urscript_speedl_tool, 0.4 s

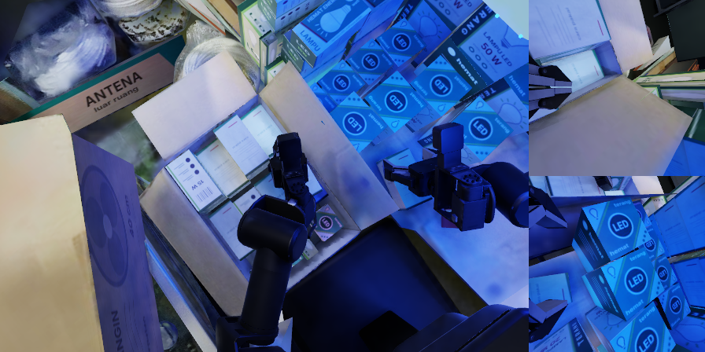R 305 969 129, -29 83 48, 95 17 28, 90. L 44 1059 174, -14 70 70, 98 1 19, 2. Camera 1175, 0 100 9, 100 0 0

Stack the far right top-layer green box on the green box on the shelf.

speedl(in_tool([0.068, -0.222, -0.032, 0.32, -0.15, -0.28]), a=5) # right
rq_move(51) # right
speedl(in_tool([0.051, -0.008, -0.076, 0.00, -0.02, -0.01]), a=5) # left
rq_move(153) # left
